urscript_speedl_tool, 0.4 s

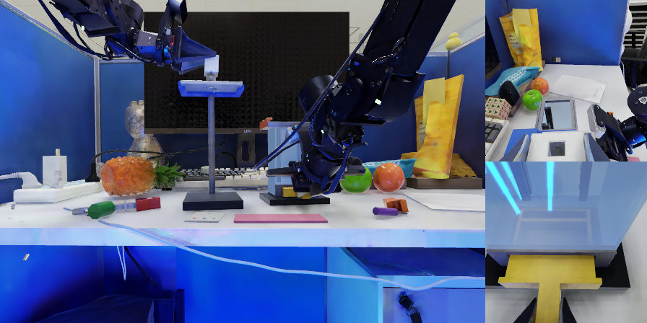R 117 71 535, -11 57 81, 99 0 14, 14. L -64 -200 569, 98 12 13, 13 1 -99, 38. Camera 99, 0 2 100, 100 1 0

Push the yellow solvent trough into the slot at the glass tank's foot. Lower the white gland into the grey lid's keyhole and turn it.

speedl(in_tool([0.016, -0.001, 0.019, 0.00, 0.00, 0.00]), a=5) # right
rq_move(255) # right
speedl(in_tool([0.000, 0.000, 0.000, 0.00, 0.00, 0.00]), a=5) # left
rq_move(176) # left
